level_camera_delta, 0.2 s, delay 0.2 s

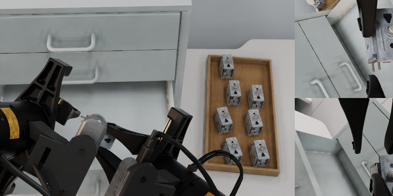R -42 474 289, -71 17 68, 43 -67 60, 25. L -98 469 309, 32 76 57, -45 65 -62, 32. Camera 765, 1 80 60, 100 -1 0

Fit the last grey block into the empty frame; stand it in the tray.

R501502501500500500475 L494491500503500497470
